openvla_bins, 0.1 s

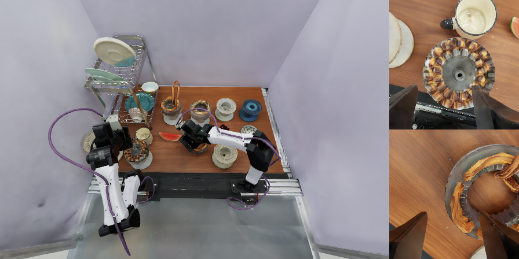R -16 93 944, -35 19 92, 66 -65 39, 57. L -344 61 779, -18 -24 95, 97 -21 13, 57. Camera 961, 1 -50 -86

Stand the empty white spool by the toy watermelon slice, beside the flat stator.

132 124 129 128 127 127 169 125 129 127 128 125 123 172
